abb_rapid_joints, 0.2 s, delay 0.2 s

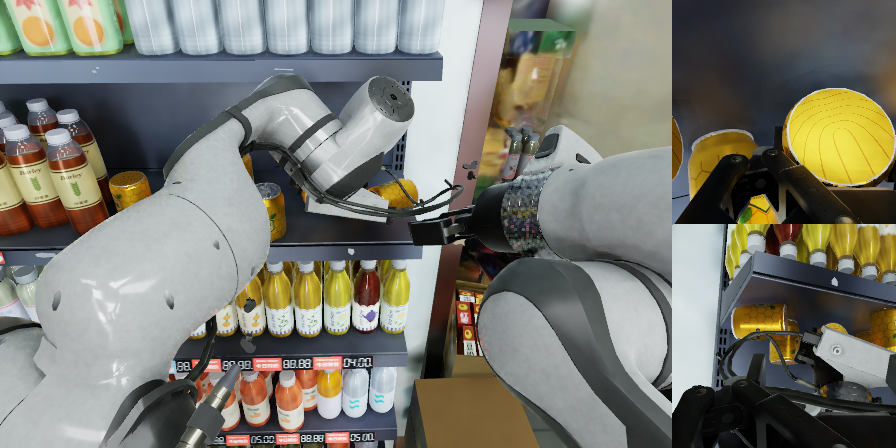R joints 24 -51 3 -138 14 142 -16, 393 -46 142, 68 47 -57, -57 82 0, 88. L joints 22 -12 -39 -106 31 118 -44, 602 179 45, 52 43 -74, -35 90 27, 65. Camera -108 2 474, 81 16 -57, 19 -98 0
T_ROB_R: MoveAbsJ [24.1,-51.0,2.6,-138.1,14.0,141.8,-15.6], vmax, fine, tool0;
T_ROB_R: g_MoveTo 88.2;
T_ROB_L: MoveAbsJ [21.9,-11.9,-38.7,-105.7,30.8,118.1,-43.6], vmax, fine, tool0;
T_ROB_L: g_MoveTo 64.8;

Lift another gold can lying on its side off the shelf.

T_ROB_R: MoveAbsJ [27.3,-47.5,-1.7,-135.5,18.4,141.1,-19.3], vmax, fine, tool0;
T_ROB_L: MoveAbsJ [19.5,-18.1,-35.3,-112.4,28.5,125.9,-37.3], vmax, fine, tool0;
T_ROB_L: g_MoveTo 25.0;
